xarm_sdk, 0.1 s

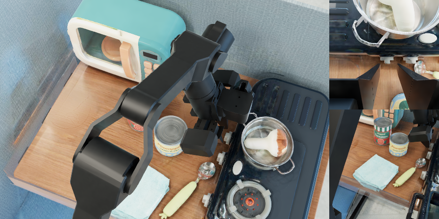R 427 -130 44, -3 -40 -91, -100 -1 4, 30. Camera 22 -169 850, 45 18 -88, 37 -93 0
arm.set_servo_cartesian([427.3, -129.8, 43.6, 177.7, -23.8, -88.7])
arm.set_gripper_position(296)

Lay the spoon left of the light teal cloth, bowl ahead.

arm.set_servo_cartesian([427.5, -127.6, 51.1, 177.8, -24.0, -89.0])
